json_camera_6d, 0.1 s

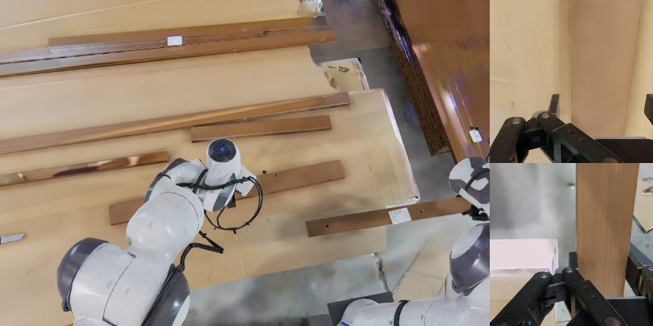R 662 126 1179, 0 36 93, 16 92 -35, 49. L -56 87 1269, 0 36 93, -21 -91 35, 84. Camera 1260, 0 -36 -93
{"right": {"position": [0.662, 0.126, 1.179], "rotation": [0.988, -0.147, 0.055, 0.157, 0.923, -0.352], "gripper": 0.049}, "left": {"position": [-0.056, 0.087, 1.269], "rotation": [-0.978, 0.196, -0.077, -0.211, -0.914, 0.347], "gripper": 0.084}}

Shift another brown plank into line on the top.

{"right": {"position": [0.662, 0.126, 1.179], "rotation": [0.987, -0.149, 0.055, 0.159, 0.923, -0.352], "gripper": 0.009}, "left": {"position": [-0.054, 0.088, 1.284], "rotation": [-0.977, 0.199, -0.075, -0.212, -0.913, 0.349], "gripper": 0.084}}
